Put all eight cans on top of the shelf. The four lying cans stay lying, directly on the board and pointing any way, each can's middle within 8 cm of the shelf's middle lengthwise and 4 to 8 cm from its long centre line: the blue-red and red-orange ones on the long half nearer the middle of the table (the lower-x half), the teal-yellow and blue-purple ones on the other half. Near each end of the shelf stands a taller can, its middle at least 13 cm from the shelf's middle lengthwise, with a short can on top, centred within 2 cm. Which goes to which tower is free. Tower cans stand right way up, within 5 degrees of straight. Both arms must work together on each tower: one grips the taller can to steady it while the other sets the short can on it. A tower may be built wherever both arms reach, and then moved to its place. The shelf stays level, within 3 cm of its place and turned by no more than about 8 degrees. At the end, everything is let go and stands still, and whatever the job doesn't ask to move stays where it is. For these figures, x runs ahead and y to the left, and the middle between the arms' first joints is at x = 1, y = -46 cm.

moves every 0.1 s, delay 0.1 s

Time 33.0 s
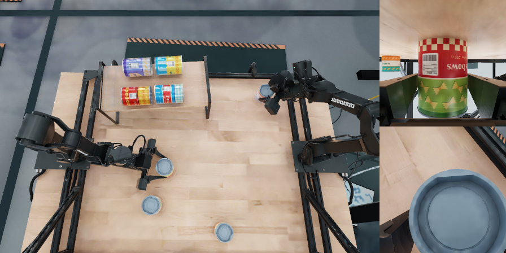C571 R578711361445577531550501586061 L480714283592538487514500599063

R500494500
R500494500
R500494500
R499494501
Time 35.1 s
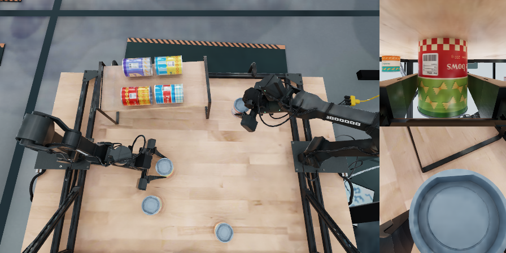C571 R547699338441577525540500592061 L480714283592538487514500599063

R473492479500498500490
R473492479500497500490
R472492479
R474493479499498500490
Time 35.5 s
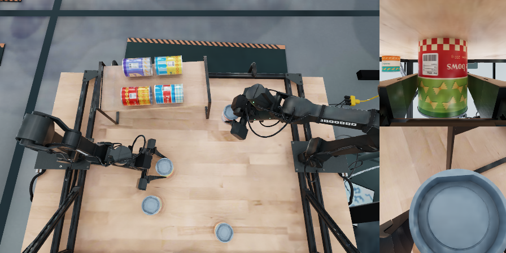C571 R536696329440577523536500593061 L480714283592538487514500599063

R474492479
R473492478500498501490
R473492479501497501490
R473493479
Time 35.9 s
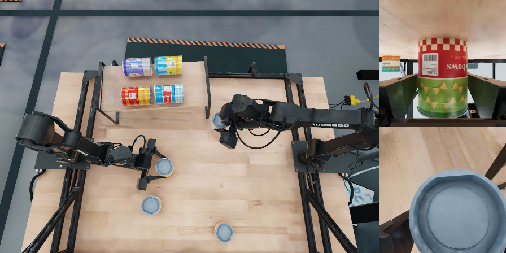C571 R525693320439577521533500594061 L480714283592538487514500599063

R472492478500498500490
R474492478
R474492479500498500490
R473493478500498500490
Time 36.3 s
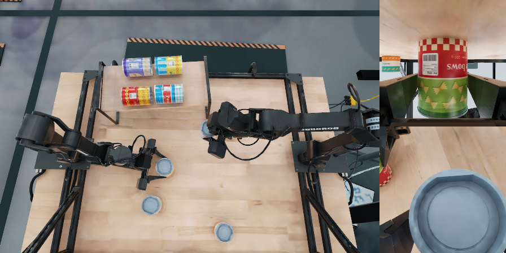C571 R514690311439577520531500595061 L480714283592538487514500599063

R473493478499498500490
R473493478499498500490
R472493478500498500490
R474494478500498500490
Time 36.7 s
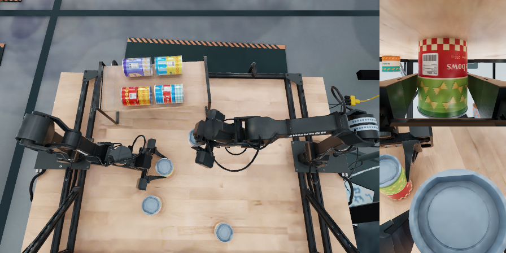C571 R504687302438577517528501596061 L480714283592538487514500599063

R474495478500498500490
R472496477500497500490
R473496480
R473498479500497500490
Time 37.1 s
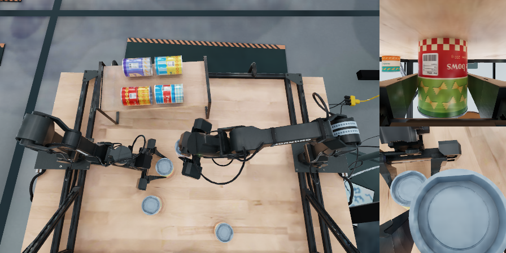C571 R493685293438577515524500597061 L480714283592538487514500599063

R471501479500497499490
R472503479500497499490
R473508482500498500490
R474514486500498501490
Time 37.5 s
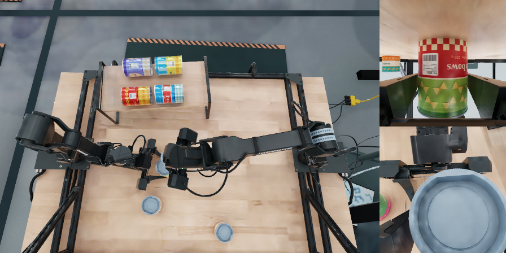C571 R482686285438578513521500598061 L480714283592538487514500599063

R482521492
R490524497500499501490
R496521499
R498517501
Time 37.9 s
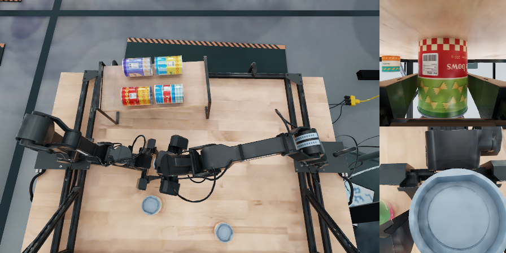C571 R476695282437577512519500598061 L480714283592538487514500599063

R500509500500500500520
R500504499500500500520
R500501500500500500516
hold
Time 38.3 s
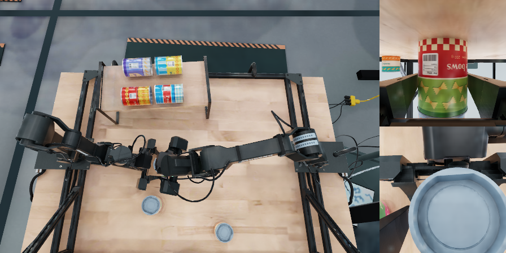C571 R475698282437577512519500598078 L480714283592538487514500599063

R503492500
R506484499
R510472499
R513466497
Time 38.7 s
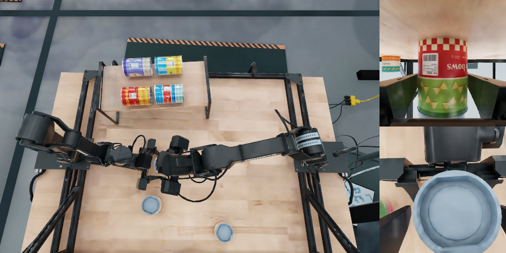C571 R477694282437577512519500598079 L480714283592538487514500599063

R508478499
R502493499
hold
hold
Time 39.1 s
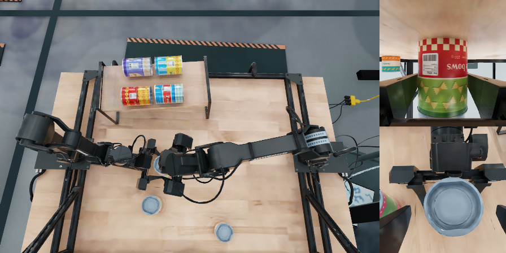C571 R479686281437577512519500598079 L480714283592538487514500599063

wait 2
R500497490501499504500
R500492479502498508500
R499491469503497512500
R499491465503496514500
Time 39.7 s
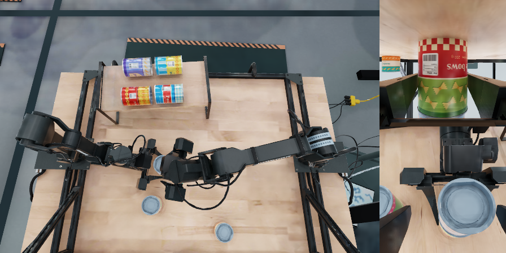C571 R479685276431572512517500599079 L480714283592538487514500599063

R499495471503497512500
R498502471502497512500
R497508470501498513500
R497509471501498512500
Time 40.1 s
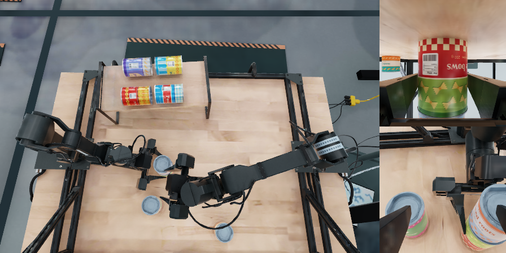C571 R479684263419558511513499599079 L480714283592538487514500599063

R494515474501497510500
R493519478501497509500
R493521482500498509500
R495514488500499506500
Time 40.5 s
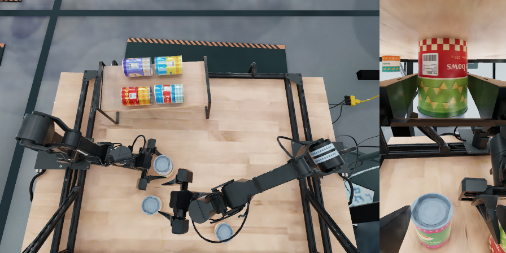C571 R477691253411546508509500600079 L480714283592538487514500599063

R495511492500499504500
R494511494
R494512495500500502500
R495510496
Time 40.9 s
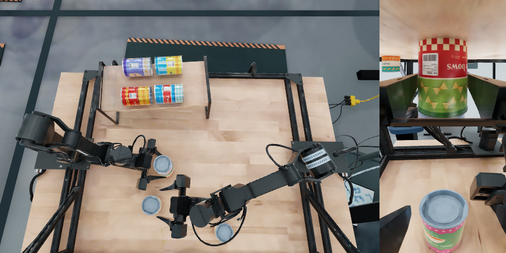C571 R475696250409541507508501600079 L480714283592538487514500599063

R496506497500499502500
R497505498
R497504497
R497505498
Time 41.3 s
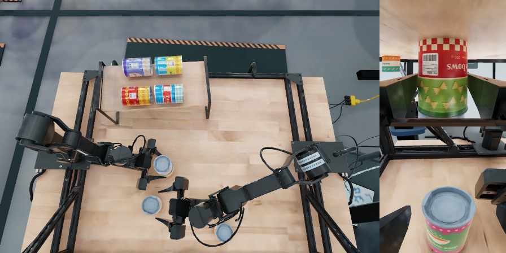C571 R473699249408539506507501600079 L480714283592538487514500599063

R497503499500500501500
R498503499
R498502498
R499502499
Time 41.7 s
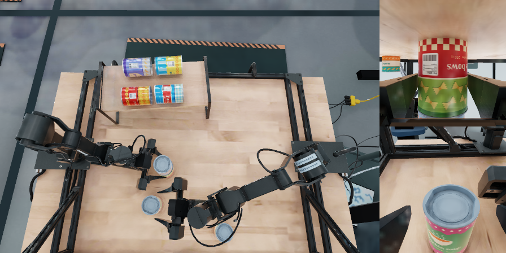C571 R472700248408539506507501600079 L480714283592538487514500599063

hold
hold
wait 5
L500495500
L500490499
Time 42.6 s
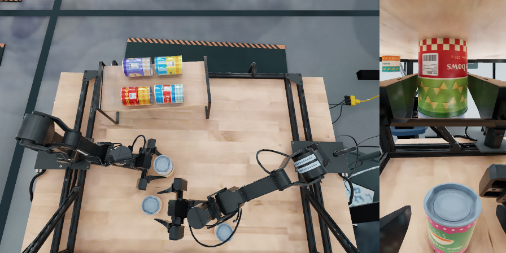C571 R472701248408539506507501600079 L480714283592538487514500599063

L500481500
L500474500
L495470506500499500490
L490468511500497500490
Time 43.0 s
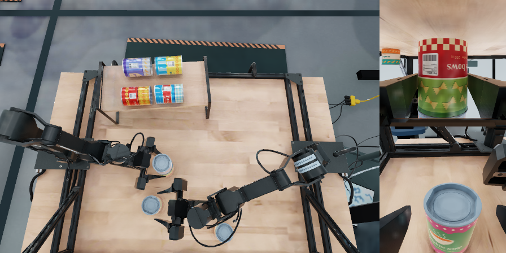C571 R472701248408539506507501600079 L480706284592538488514500599063

L492476510
L490478512500497499490
L486475517500496499490
L485476517500496500490
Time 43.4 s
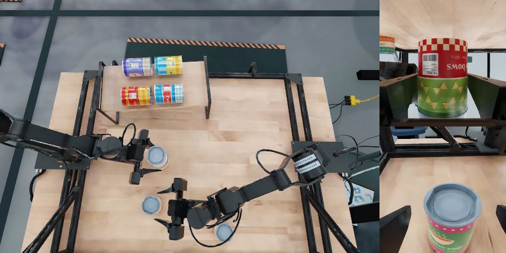C571 R472701248408539506507501600079 L476696289592538492509500600063

L484478518500496500490
L482476520500496500490
L482477520500496500490
L481478520500495500490
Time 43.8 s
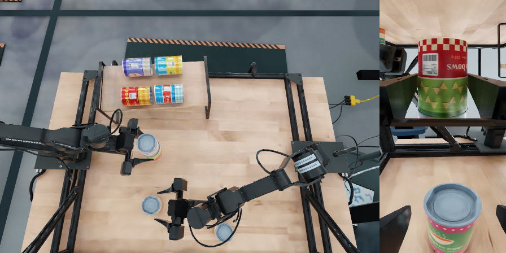C571 R472701248408539506507501600079 L469687296592538497503500600063

L480478521500494499490
L481479520500494500490
L480480520500494500490
L478480521501494500490
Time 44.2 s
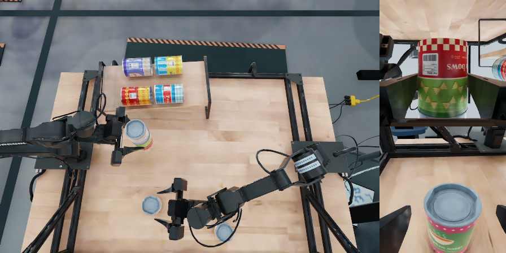C571 R472701248408539506507501600079 L462679304592538505495500600063

L479481520501494500490
L479480519500493500490
L478480520500492500490
L479481519500492500490
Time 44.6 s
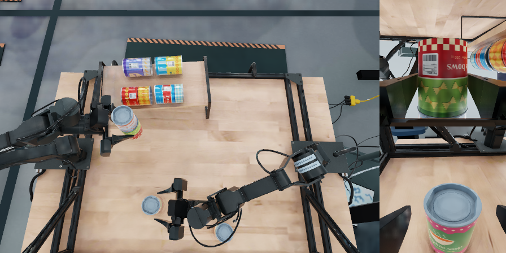C571 R472701248408538506507501600079 L453671312591539514485500599063

L479482519500491500490
L477481521500489500490
L479482520500490500490
L480485522500489500490
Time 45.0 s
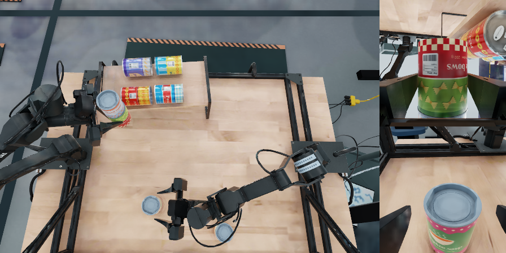C571 R472701248408538506507501600079 L444664321588539526471501596063

L479485525501488500490
L480488524500489500490
L483493526501490500490
L485498531501490500490
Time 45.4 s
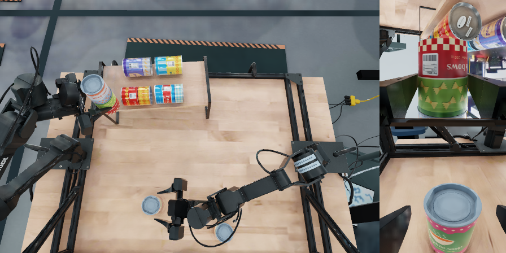C571 R472701248408538506507501600079 L435658330584537540457500590063

L486500530501490500490
L492508528501494500490
L497517528500496500490
L499520526
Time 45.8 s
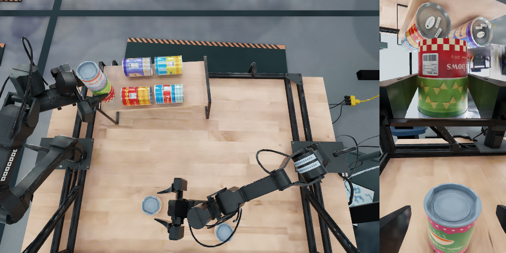C571 R472701248408538506507501600079 L431660341578537550447499585063

L502523520
L505528516
R493510500500500501500 L505529509
R486519501 L502526504
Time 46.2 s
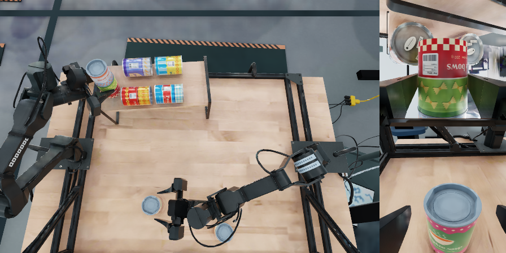C571 R472701248408538506507501600079 L432670349578538550446500584063

R483525502 L500519501
R482524501 L500513501
R487518501 L500506500501500500517
R492512500 L501502499501500500517
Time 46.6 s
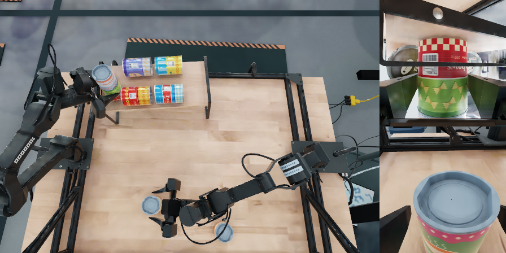C571 R466710249408538507507501600079 L432678350578538550446500584064

R496504500499500500461 L501500500500500500515
R498501500499500500461 L500501500
R499499500500500501473 L496494497
R500499499500500500477 L492487495
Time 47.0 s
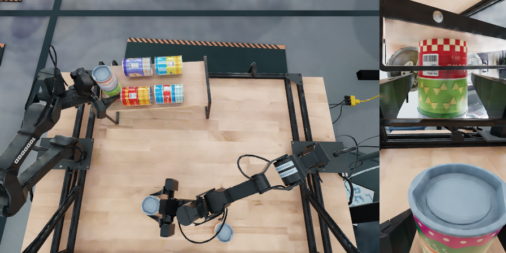C571 R464713248408538506507501600063 L432678350578538550446500584079

R501492499500500500477 L486479491
R501484500500500500477 L482474488
R501472500 L481473487
R501465500 L482473488
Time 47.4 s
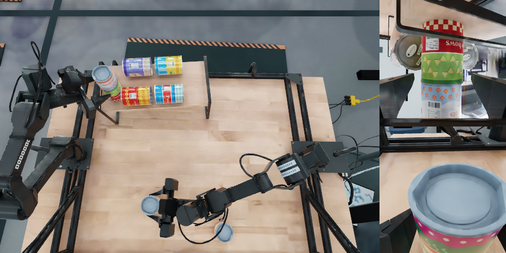C571 R464708249408538506507501600063 L426670346578538550445501584079

R500478500 L490484492
R500491500 L497495497
hold
hold
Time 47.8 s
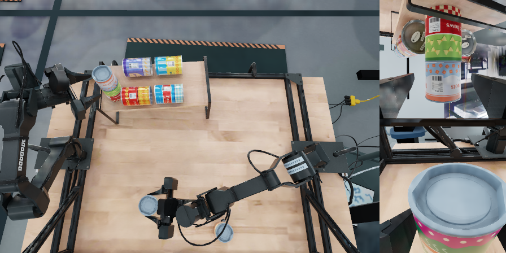C571 R464701249407537506507501600063 L422663343578537551446499584079

hold
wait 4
R505495511 L501503488498500503500
R511488522 L503506476496500507500
R514485531 L507507468495503508500
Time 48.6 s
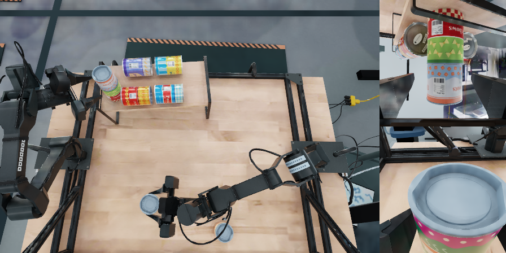C571 R466700251408538506507501600063 L423665341577541549446501584079

R515486531 L510507466495506508500
R515486528 L511507467495508507500
R515486529 L514506472496510505500
R515485530 L516506476497512504500
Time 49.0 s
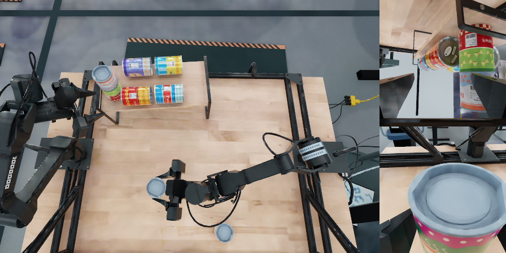C571 R471694263408538507508501600063 L427667327576551540454499589079

R515486529 L517506479498512503500
R515487529501501500490 L518506480498512502500
R516486530 L520506480498513502500
R515487530 L520507480498513502500
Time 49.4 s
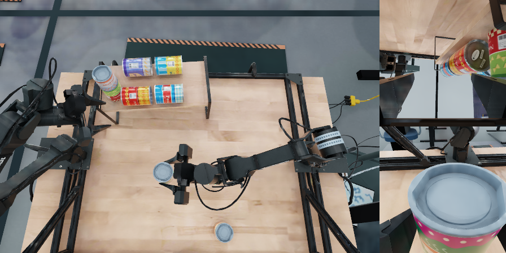C571 R477688275408537507508501600063 L434669319580555525470501595079

R515487529 L522506479499513502500
R516486529 L524506478499513501500
R516487528 L524505478499513501500
R516487529 L525506477499511501500
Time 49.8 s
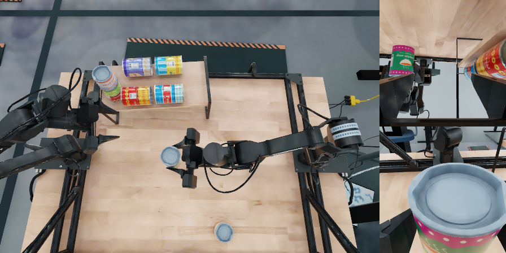C571 R483682287408537508509501600063 L444671311582557508488502599079

R515486529 L527506476500511501500
R516486528 L527507476499511501500
R516487529500501499490 L527507477499510502500
R516487530 L527507476500509502500
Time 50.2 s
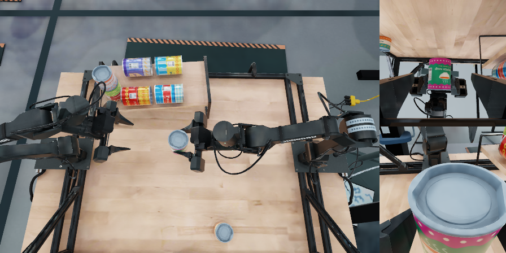C571 R489676299408537508509501600063 L455674302581558495505503600079

R516487530 L527507476500509501500
R516487529 L526508476500509501500
R516487529501501500490 L526507475500509501500
R515487529 L526507475501508502500
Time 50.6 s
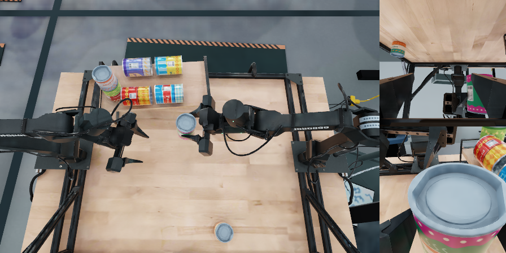C571 R496670311408538508510501600063 L466678292577561484518504598079

R515488530 L527506475501508501500
R515488530 L526506475501508501500
R515487531500501500490 L526507475500508501500
R513488531 L526507475500508500500
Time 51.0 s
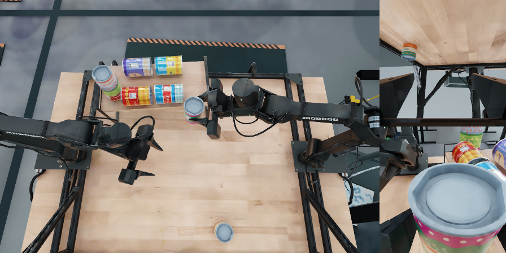C571 R502666324408538510511501599063 L476681282574563476528503596079

R512489532500501500490 L527507475501508500500
R511491532500501499490 L526507474501508500500
R506495534 L526507474501508500500
R501499535501502500490 L526508475500508501500
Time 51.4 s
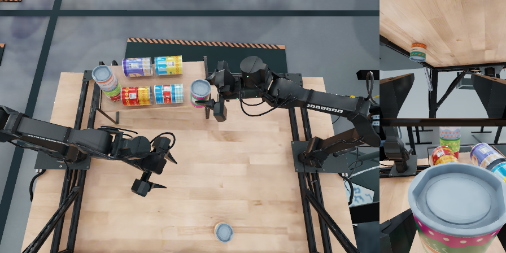C571 R506661337408538511513501599063 L487685272570564469538502592079

R499502534 L525507475500507500500
R495509528 L525507475500507500500
R491515522 L526508474501508500500
R489518519 L526508475501508500500
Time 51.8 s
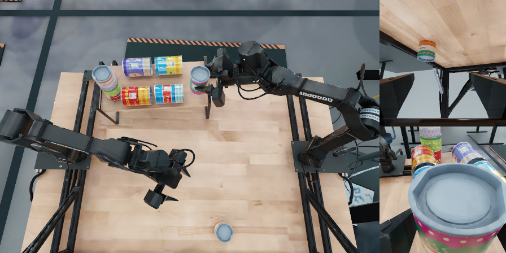C571 R505664349408538513514501599063 L498688262567564462548502588079

R492520512 L525508475500507499500
R496520505 L526508475500507499500
R498521502 L525509475500507499500
R498518502 L525510475500507499500
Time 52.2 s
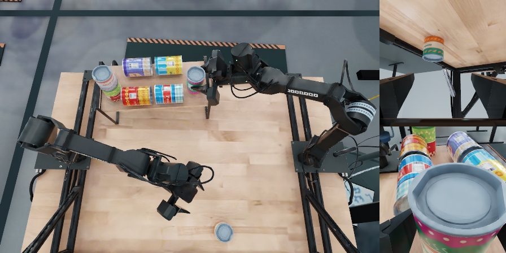C571 R503672353408538513514501599063 L508692252563564456556502583079

R499513501 L525510474500507499500
R500511500 L524510475500507499500
R500506500 L524512476500507499500
R499502501 L523514477500506499500
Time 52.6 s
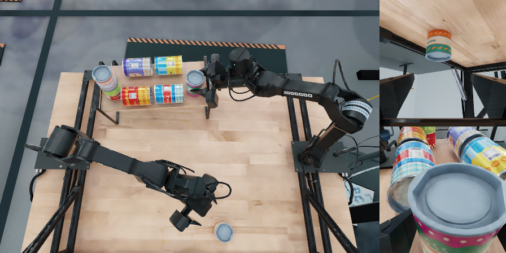C571 R502677353408538513514501599063 L518697242559563450564501577079

L520513480500505499500
L513509486500503499500
L510508489500503499500
L509510490
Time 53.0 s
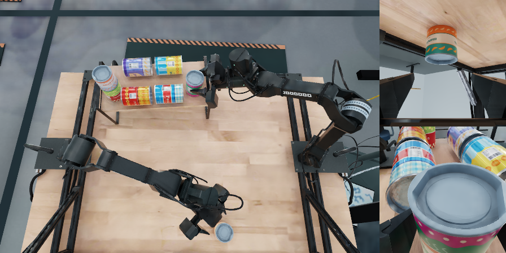C571 R502677353408538513514501599063 L525702235557563446568501573079

L508509491
L506507493500501499500
L505505495
L504504496
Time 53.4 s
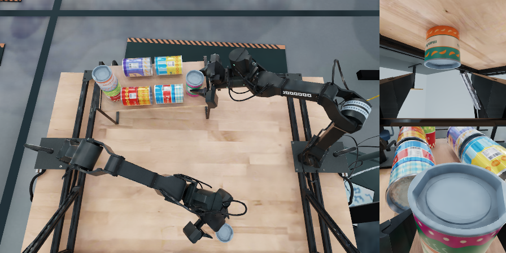C571 R502677353408538513514501599063 L528706232556563446570500572079

L504504497500501500500
L503504497
L503504497
L503503497
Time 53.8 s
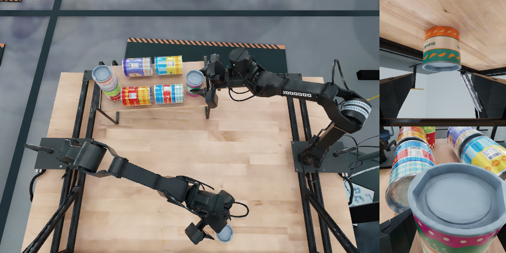C571 R502677353408538513514501599063 L530707231556562445570500571079

L502503497499501499500
L502501498
hold
hold
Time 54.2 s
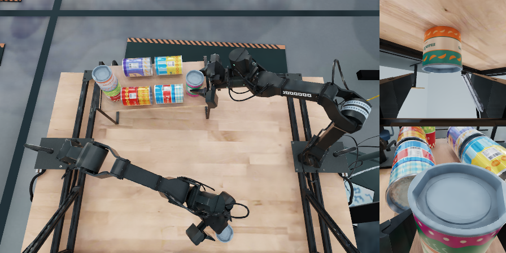C571 R502677353408538513514501599063 L530708230556561444571500570079

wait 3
L503509498
L506518494
L508523492
L508523491
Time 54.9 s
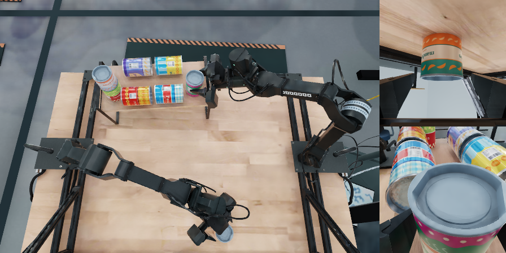C571 R502677353408538513514501599063 L532713229555562444571500570079

L506517494
L504511496
L503503498500500500461
L502500500500500500461
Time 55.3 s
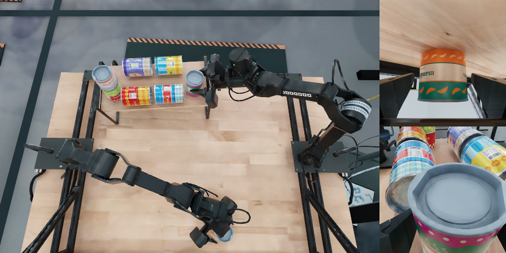C571 R502677353408538513514501599063 L534719226555562444571500570074

L500500500500500500473
L500500500500500500480
L500493500500500500480
L500484500500500500480
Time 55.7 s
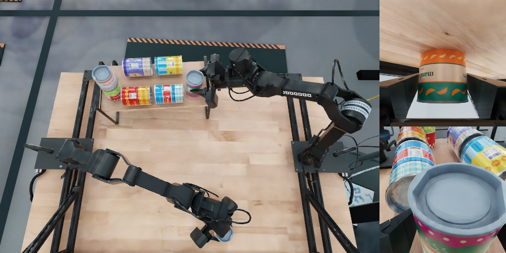C571 R502677353408538513514501599063 L534719226555562444571500570061

L499472500
L499464500
L499476500
L500491500
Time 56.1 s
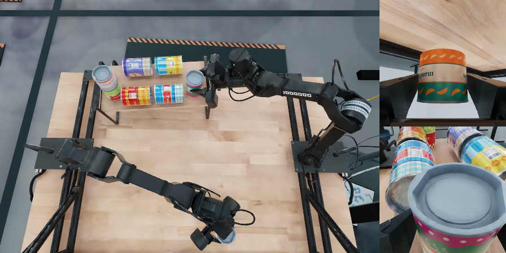C571 R502677353408538513514501599063 L534708226555562444571500570061

hold
hold
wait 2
L497494513500499500490
L493489526501497500490
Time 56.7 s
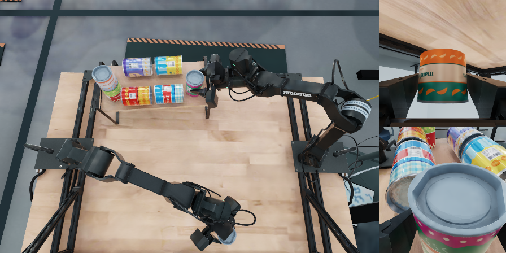C571 R502677353408538513514501599063 L534707227555562444571500570061

L491484533500496500490
L490484533500496500490
L490484531500496500490
L490485531500496500490
